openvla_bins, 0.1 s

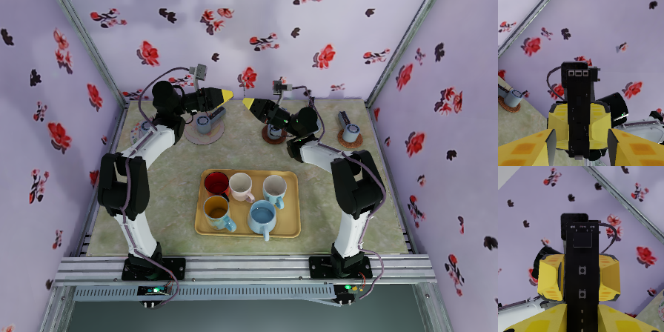R -7 -193 822, -90 -42 -13, -2 -24 97, 19. L -59 -211 814, 98 -20 -2, 3 23 -97, 36. Camera 960, 1 -51 -86

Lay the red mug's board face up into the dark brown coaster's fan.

130 122 129 133 139 130 0 128 128 128 128 128 128 102
